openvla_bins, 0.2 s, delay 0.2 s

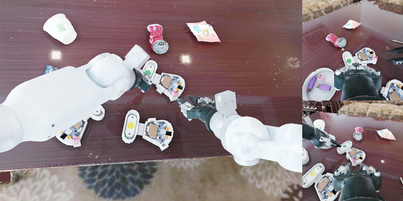R 103 -5 921, -38 -31 87, 92 -25 31, 35. L -6 -74 944, 33 -8 94, 69 69 -19, 0. Camera 866, 19 -42 -89

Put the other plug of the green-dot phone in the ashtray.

128 128 128 128 128 128 88 128 128 128 128 128 128 0
